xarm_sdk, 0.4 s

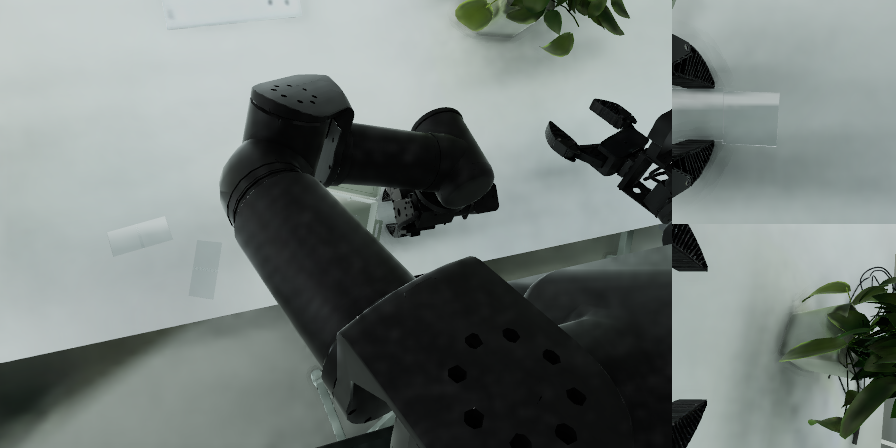R 263 -327 88, 78 22 -59, 27 -96 -1, 105. L 127 48 11, 0 0 -100, -100 2 0, 46. Camera 134 314 857, -1 -17 -98, -18 -97 17
right.set_servo_cartesian([262.8, -326.9, 87.8, -179.4, -54.0, 15.4])
right.set_gripper_position(850)
left.set_servo_cartesian([126.8, 47.9, 11.0, -179.7, -0.1, -91.1])
left.set_gripper_position(371)

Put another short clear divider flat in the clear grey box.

left.set_servo_cartesian([124.3, 43.9, 17.3, -179.8, 0.3, -91.1])
left.set_gripper_position(298)
